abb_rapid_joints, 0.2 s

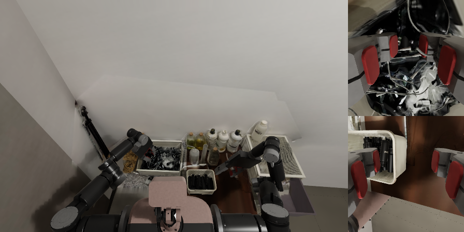R joints -45 68 -103 118 73 -130 -121, 358 -334 153, 5 37 -93, -1 -93 -37, 96. L joints -156 -110 141 -20 -41 69 -87, 570 185 8, 17 -15 -97, 75 -62 23, 43. Camera -126 -27 1223, 69 2 -73, 0 -100 -2
T_ROB_R: MoveAbsJ [-45.2,67.8,-103.2,118.0,73.2,-130.2,-121.4], vmax, fine, tool0;
T_ROB_R: g_MoveTo 95.8;
T_ROB_L: MoveAbsJ [-156.1,-110.0,141.2,-19.6,-41.0,69.4,-86.9], vmax, fine, tool0;
T_ROB_L: g_MoveTo 42.7;

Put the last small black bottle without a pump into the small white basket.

T_ROB_R: g_MoveTo 95.5;
T_ROB_L: MoveAbsJ [-155.9,-109.3,141.2,-20.4,-41.0,69.7,-86.5], vmax, fine, tool0;
T_ROB_L: g_MoveTo 43.4;
